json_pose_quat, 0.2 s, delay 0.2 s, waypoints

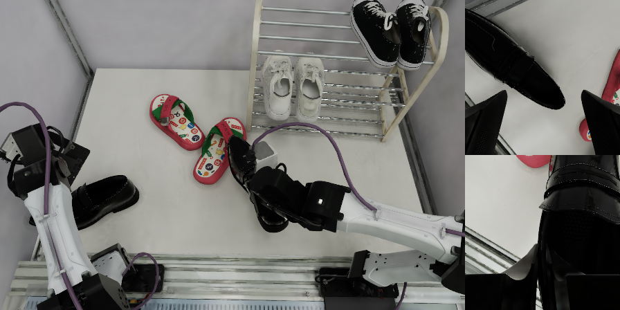R 169 -26 193, 59 43 -68, 50 -86 -11, 7. L 214 434 216, 48 42 -77, 85 -42 31, 87. Camera -170 26 975, 50 1 -86, 2 -100 0
{"right": {"position": [0.169, -0.026, 0.193], "rotation": [0.151, -0.890, -0.220, -0.370], "gripper": 0.007}, "left": {"position": [0.214, 0.434, 0.216], "rotation": [0.036, -0.774, -0.535, -0.337], "gripper": 0.087}}

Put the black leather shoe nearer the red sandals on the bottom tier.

{"right": {"position": [0.178, -0.079, 0.187], "rotation": [0.169, -0.871, -0.217, -0.408], "gripper": 0.000}, "left": {"position": [0.208, 0.437, 0.194], "rotation": [0.033, -0.744, -0.595, -0.301]}}
